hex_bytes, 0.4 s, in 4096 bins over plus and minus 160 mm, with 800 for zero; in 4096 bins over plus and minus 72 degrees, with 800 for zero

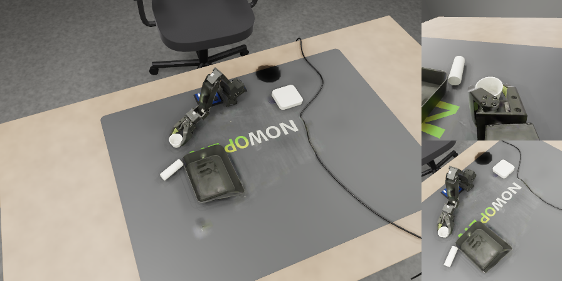R -92 738 472, -73 29 -62, -63 6 77, 35. Camera 763, 0 85 53, 100 0 0

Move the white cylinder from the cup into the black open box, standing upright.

7F580B7F57EE7D6805590
